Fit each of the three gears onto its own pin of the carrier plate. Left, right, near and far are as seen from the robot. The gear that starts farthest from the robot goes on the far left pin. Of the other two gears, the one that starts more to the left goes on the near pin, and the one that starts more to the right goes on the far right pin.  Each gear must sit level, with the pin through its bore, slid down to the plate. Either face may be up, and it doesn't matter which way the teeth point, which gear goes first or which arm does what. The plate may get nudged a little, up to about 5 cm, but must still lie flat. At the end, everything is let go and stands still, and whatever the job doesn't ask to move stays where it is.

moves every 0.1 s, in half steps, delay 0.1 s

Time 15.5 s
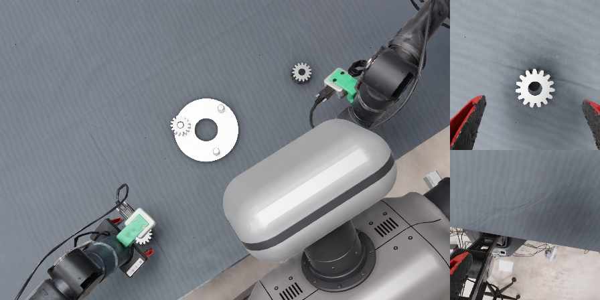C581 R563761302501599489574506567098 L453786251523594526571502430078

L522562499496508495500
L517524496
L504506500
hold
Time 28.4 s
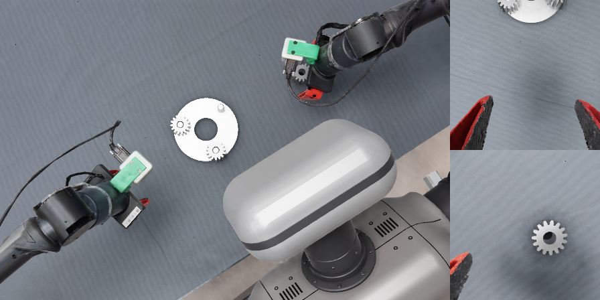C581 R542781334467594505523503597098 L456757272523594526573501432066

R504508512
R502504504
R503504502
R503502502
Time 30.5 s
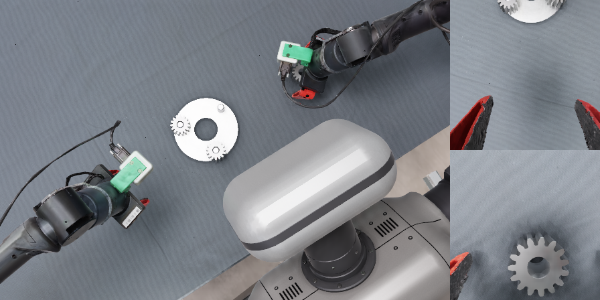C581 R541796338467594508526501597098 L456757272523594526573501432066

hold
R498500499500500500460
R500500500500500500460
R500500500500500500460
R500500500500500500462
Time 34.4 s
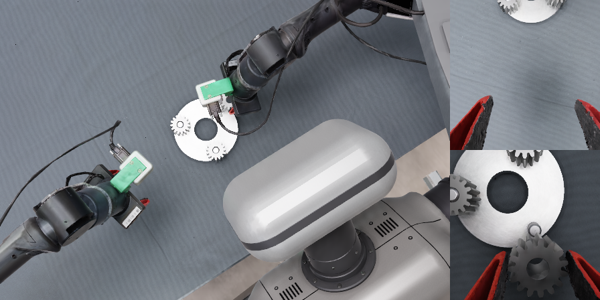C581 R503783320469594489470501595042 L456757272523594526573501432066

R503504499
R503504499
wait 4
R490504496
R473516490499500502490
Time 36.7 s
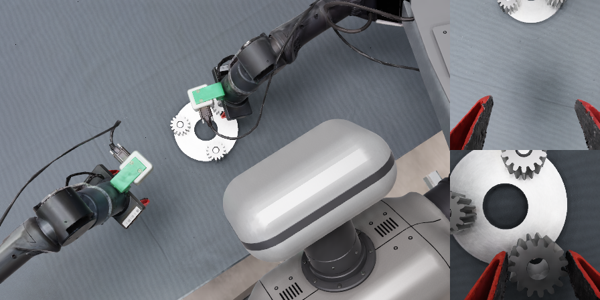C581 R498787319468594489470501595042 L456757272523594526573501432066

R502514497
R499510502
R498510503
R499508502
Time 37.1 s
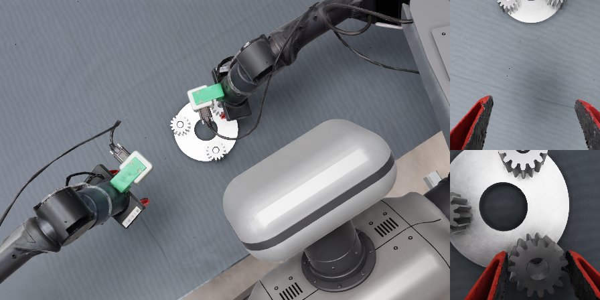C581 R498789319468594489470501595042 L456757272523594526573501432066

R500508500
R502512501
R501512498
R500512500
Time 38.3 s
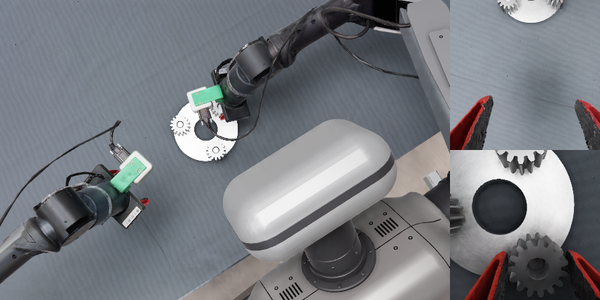C581 R498793319468594489470501595042 L456757272523594526573501432066

R501508498
R501508498
R501508498
R501510498
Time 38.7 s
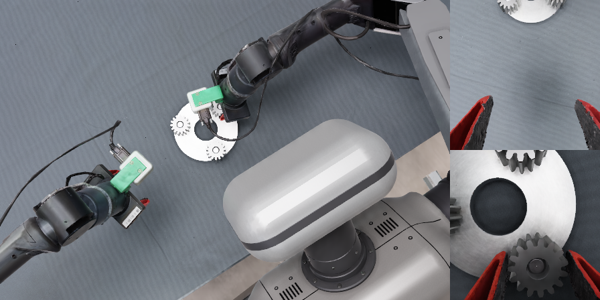C581 R498794319468594489470501595042 L456757272523594526573501432066

R501508498
R501506498
R501504498
R501504498
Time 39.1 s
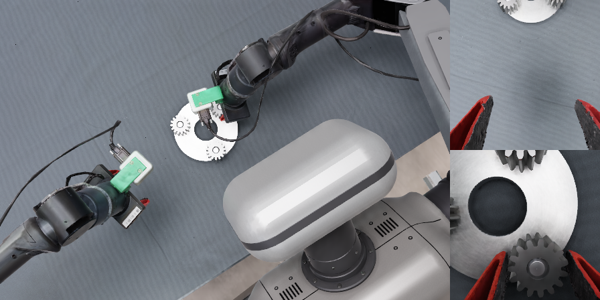C581 R498794319468594489470501595042 L456757272523594526573501432066

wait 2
R500500500500500500525
R500500500500500500525
R503502499500500500518
hold
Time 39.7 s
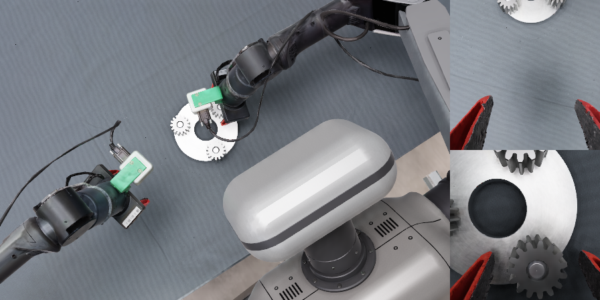C581 R497794319468594489470500595065 L456757272523594526573501432066

hold
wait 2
R502474501
R500448500
R519432512
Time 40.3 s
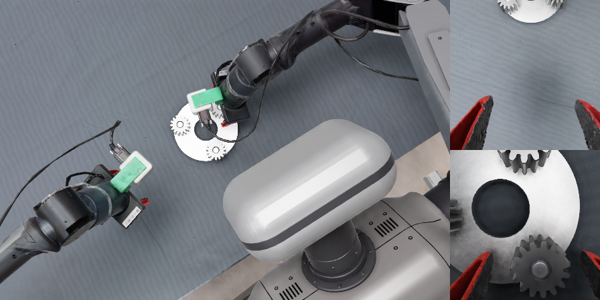C581 R497791318468594488470502595065 L456757272523594526573501432066

R540432527
R564440538
R572444543
R576446541
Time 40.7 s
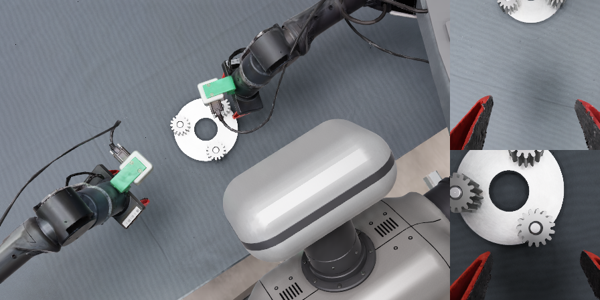C581 R507779322468594488469502595065 L456757272523594526573501432066

R576446541
R576444541
R574444540
R546462529
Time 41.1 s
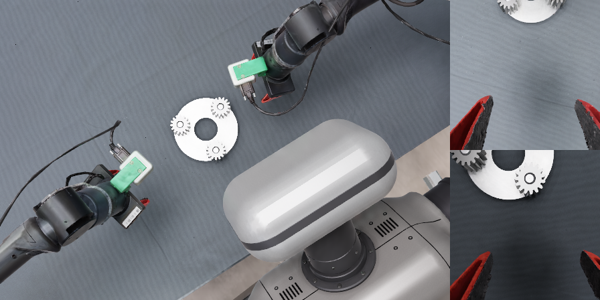C581 R521770328468594488469501595065 L456757272523594526573501432066

R518484516
R502496504
hold
hold
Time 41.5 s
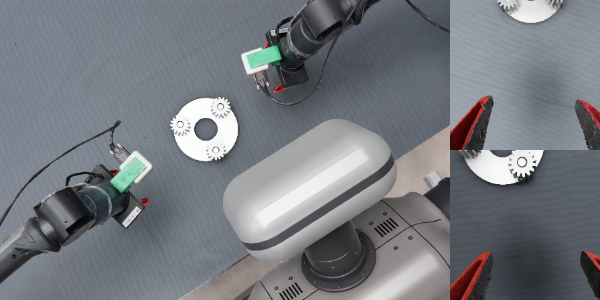C581 R523768330468594490471501596065 L456757272523594526573501432066

R499496497
hold
hold
hold
hold
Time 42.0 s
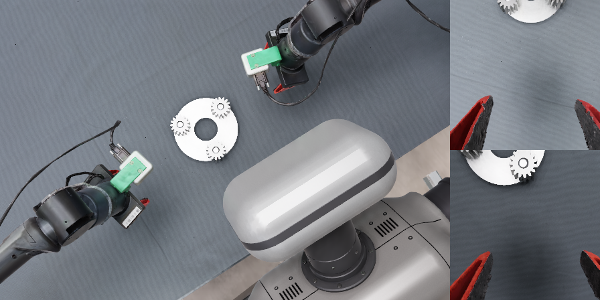C581 R523768330468594489470501595065 L456757272523594526573501432066

hold
hold
hold
hold
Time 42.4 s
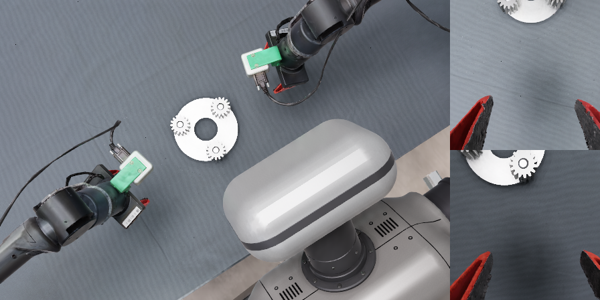C581 R523767330468594489470500595065 L456757272523594526573501432066

hold
hold
hold
hold
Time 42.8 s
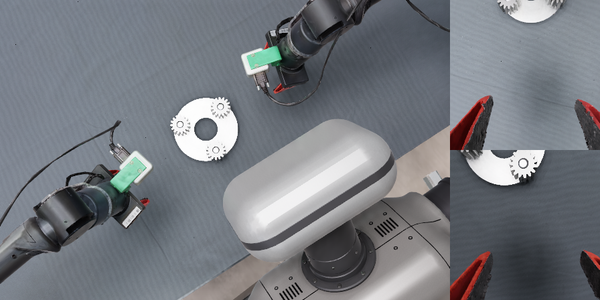C581 R523767330468594489470500595065 L456757272523594526573501432066

hold
hold
hold
hold
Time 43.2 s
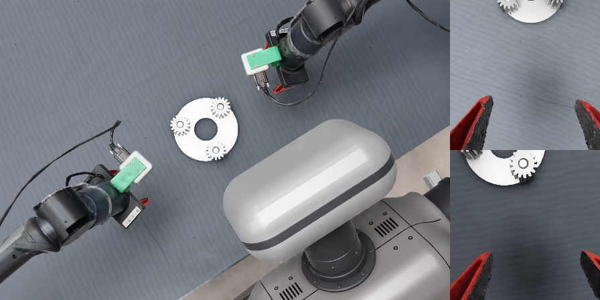C581 R523767330468594489470500595065 L456757272523594526573501432066

done
